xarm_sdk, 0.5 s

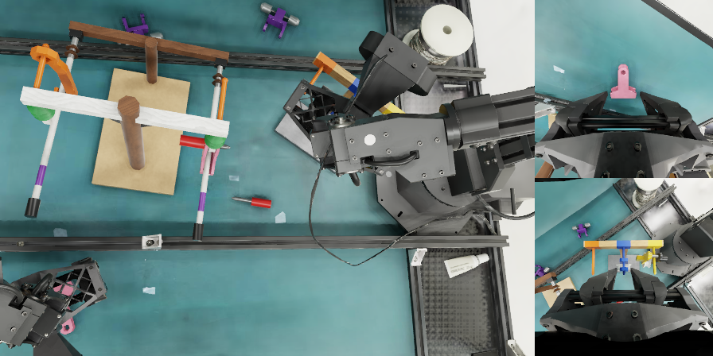R 51 -250 162, 45 -32 -83, -56 -83 1, 30. L -180 139 23, 7 4 -100, -38 93 1, 71. Camera -171 -3 758, 22 -22 -95, -3 -97 22
right.set_servo_cartesian([50.9, -250.0, 161.8, 179.2, -33.8, -33.6])
right.set_gripper_position(315)
left.set_servo_cartesian([-179.8, 139.4, 22.9, 179.7, 4.6, -157.9])
left.set_gripper_position(751)

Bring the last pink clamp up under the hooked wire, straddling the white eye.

right.set_servo_cartesian([24.1, -229.7, 161.0, 176.2, -30.2, -14.2])
right.set_gripper_position(314)
left.set_servo_cartesian([-179.0, 139.7, 22.1, 179.7, 4.6, -157.6])
left.set_gripper_position(756)
